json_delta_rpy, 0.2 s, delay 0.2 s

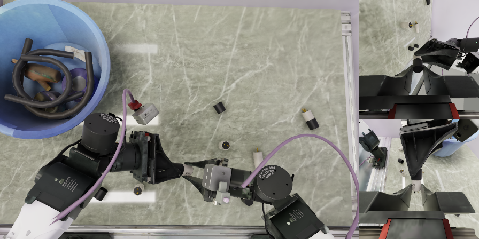R 239 -7 162, 15 95 -27, 99 -15 2, 26. L 244 31 180, 4 -86 -52, -10 -52 85, 30. Camera 307 29 701, 10 -3 -99, 2 -100 3

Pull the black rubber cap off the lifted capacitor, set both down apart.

{"right": {"position": {"x": 3.4, "y": -12.1, "z": -0.7}, "rotation": {"roll": 0.2, "pitch": -0.5, "yaw": -2.4}, "grip": 0.00}, "left": {"position": {"x": 8.7, "y": 18.4, "z": 7.9}, "rotation": {"roll": 4.8, "pitch": -1.1, "yaw": -0.5}, "grip": 0.00}}
